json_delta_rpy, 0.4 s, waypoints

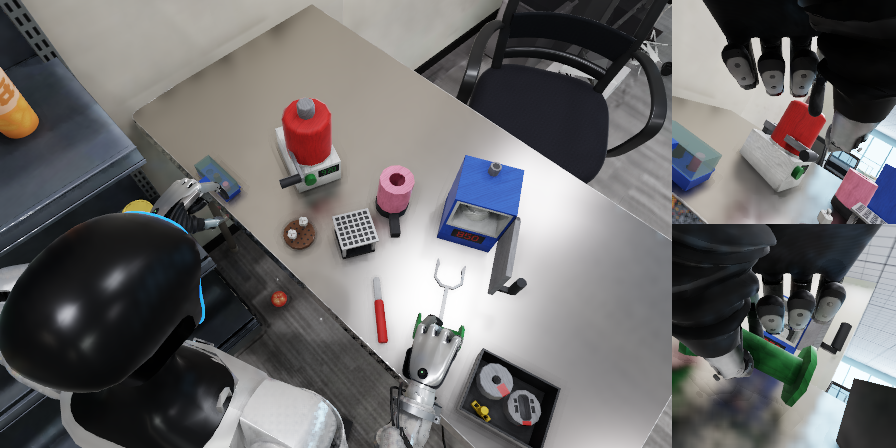R 214 -305 22, 65 -5 -76, -76 2 -65, 20, tips 14 -89 135, 12 -123 135, 15 -88 86, 26 -92 78, 38 -100 70. L 287 101 139, 32 -79 -52, 92 12 38, 31, tips 5 82 131, 5 129 131, 11 95 81, 26 99 78, 41 102 69. Camera 1 -184 781, 43 13 -89, 28 -96 0

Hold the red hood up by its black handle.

{"right": {"position": {"x": -0.8, "y": -0.2, "z": -1.8}, "rotation": {"roll": 0.2, "pitch": 0.7, "yaw": -0.4}, "grip": 0.31, "thumb": {"thumb_x": -0.3, "thumb_y": 0.7, "thumb_z": 0.4}, "index": {"index_x": 0.4, "index_y": 1.7, "index_z": -0.5}, "little": {"little_x": 0.0, "little_y": 0.0, "little_z": -0.1}}, "left": {"position": {"x": 0.0, "y": 0.1, "z": 0.1}, "rotation": {"roll": 0.0, "pitch": -0.1, "yaw": 0.2}, "grip": 0.37, "thumb": {"thumb_x": 0.4, "thumb_y": 1.1, "thumb_z": -0.3}, "index": {"index_x": 0.3, "index_y": -1.4, "index_z": -0.3}}}
